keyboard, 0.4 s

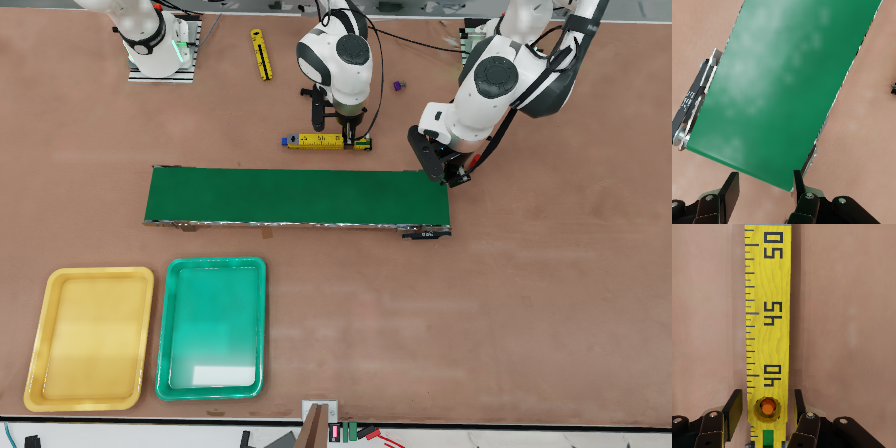R 44 1002 589, -1 100 1, 0 -1 100, 47. L 259 874 422, 0 100 0, -40 0 92, 49. Camera 1036, 1 95 32, 100 -1 0

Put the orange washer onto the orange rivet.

R> r29 w1
